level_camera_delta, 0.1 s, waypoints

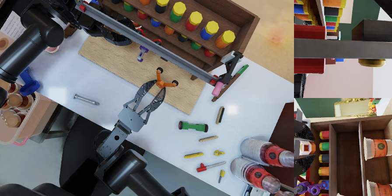R 89 594 88, 64 -4 77, -77 -6 64, 27. L -2 542 233, 86 -25 -44, -45 1 -89, 27. Camera 840, 9 99 9, 100 -9 0

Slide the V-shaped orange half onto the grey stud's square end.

R463483506507492493473 L501500500500500500473
